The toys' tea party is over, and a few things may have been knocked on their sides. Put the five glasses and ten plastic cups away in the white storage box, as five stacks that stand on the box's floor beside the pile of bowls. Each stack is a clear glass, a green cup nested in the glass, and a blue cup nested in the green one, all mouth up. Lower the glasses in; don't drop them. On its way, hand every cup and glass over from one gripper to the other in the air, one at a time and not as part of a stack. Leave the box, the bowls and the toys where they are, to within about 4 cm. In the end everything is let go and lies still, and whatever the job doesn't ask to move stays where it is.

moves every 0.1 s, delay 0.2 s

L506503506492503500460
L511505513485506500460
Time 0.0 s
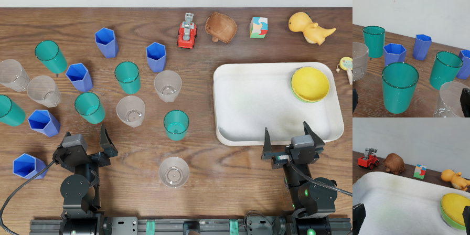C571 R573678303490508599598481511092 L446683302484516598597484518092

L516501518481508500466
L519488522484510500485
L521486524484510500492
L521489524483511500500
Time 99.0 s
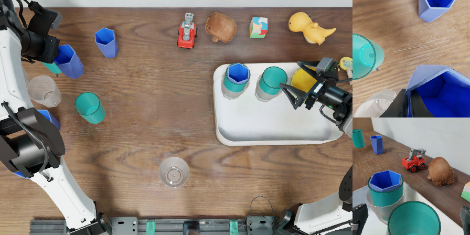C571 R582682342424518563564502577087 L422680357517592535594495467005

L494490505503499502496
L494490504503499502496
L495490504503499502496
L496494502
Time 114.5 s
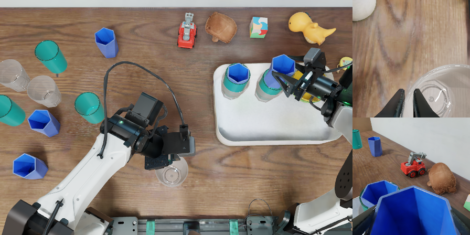C571 R575681348424519563564500577060 L506695286557581490501487401010

L506464507506500494491
L505468506505501495491
L504472505504501495491
L505473505504500495491
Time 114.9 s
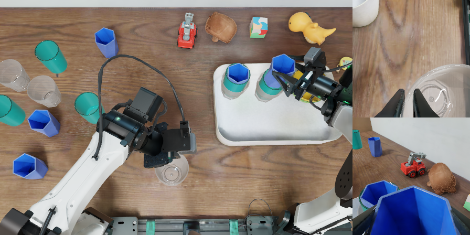C571 R575681348424519563564501577060 L506689286557582490501487401010

L505475504504500495491
L504475504504500495491
L504474504504501495491
L504475504504501495491
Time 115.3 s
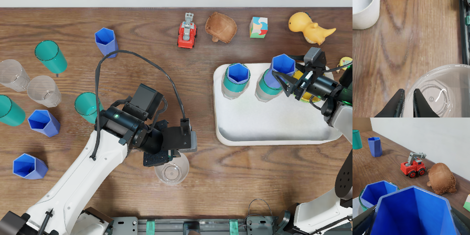C571 R575681348424519563564501577060 L506685286557582490501487401010

L504479504505500495491
L504482504504500495491
L504483503504500495491
L504484503504500495491
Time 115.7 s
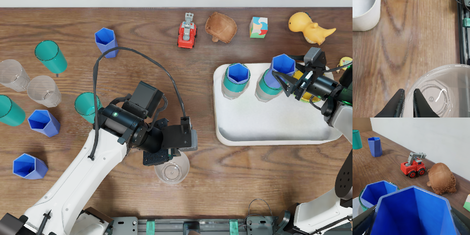C571 R575681348424519563564501577060 L506683286557582490501487401010

L504484503504500495491
L504485503504501495491
L503489502502501496491
L502495501
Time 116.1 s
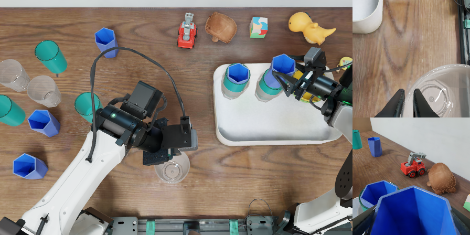C571 R575681348424519563564501577060 L506681287558581492501489401010

hold
hold
hold
hold
